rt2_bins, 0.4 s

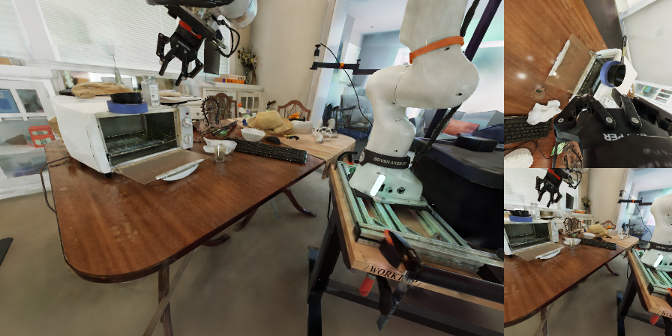R 695 138 308, 46 22 -86, 81 30 50, 49. Camera 263 657 310, 24 -87 -43, -95 -30 7

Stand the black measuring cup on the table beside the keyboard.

0 143 148 128 119 151 116 114
